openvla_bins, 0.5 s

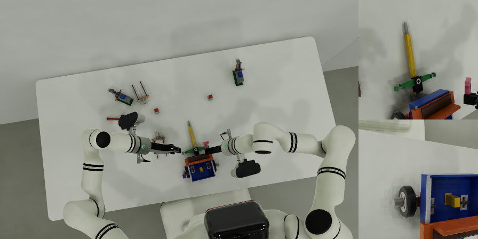R 109 121 1248, -42 19 89, -88 13 -45, 4. L -17 113 1181, 70 18 69, 72 -20 -67, 25. Camera 1385, -1 -16 -99

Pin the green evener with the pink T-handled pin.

111 126 124 157 93 74 0 128 128 128 128 128 128 108
